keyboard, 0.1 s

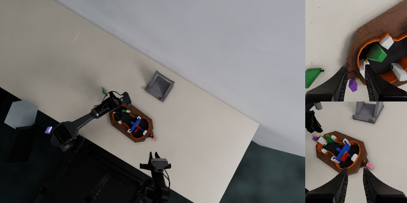R -1 1070 -201, -16 72 67, 96 28 -7, 24. L -221 1211 80, 1 100 5, 38 5 -92, 28. Camera 1314, -1 100 8, 100 1 0

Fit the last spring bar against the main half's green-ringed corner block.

L> a4 r1 w3 q4
